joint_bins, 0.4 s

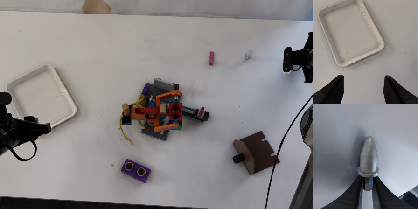R joints -23 152 -128 3 37 -109, 610 -483 19, 55 -15 -82, 83 4 56, 11. L joints 8 50 -46 -2 55 0, 227 329 242, 56 11 -82, 17 -98 -1, 47. Camera -1 -14 873, 43 4 -90, 6 -100 -2

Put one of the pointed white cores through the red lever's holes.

128 115 131 128 138 128 0 128 128 128 128 128 129 118
